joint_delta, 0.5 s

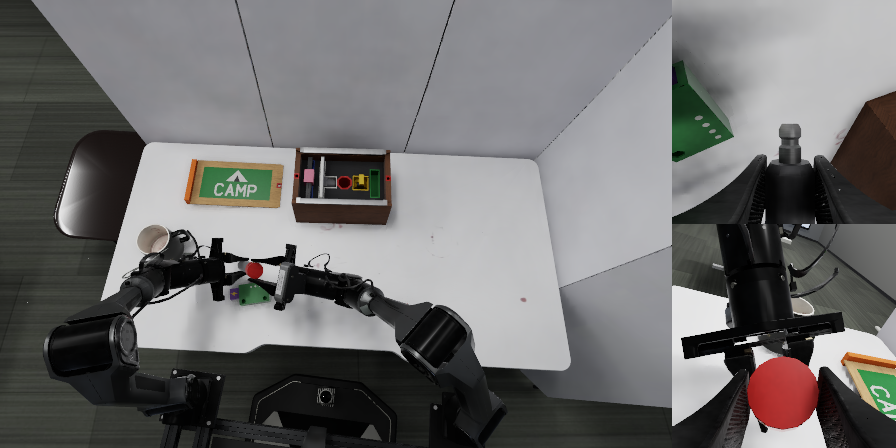R joints 51 124 -65 -40 -49 4, 264 175 163, 17 97 -16, 94 -12 31, 36. L joints 14 96 -33 -75 45 -9, 294 229 85, 36 -60 -72, 91 8 40, 25. Camera 52 -18 996, 37 3 -93, 7 -100 0

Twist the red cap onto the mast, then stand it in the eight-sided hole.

R491519488475499508464 L494500501502524500476
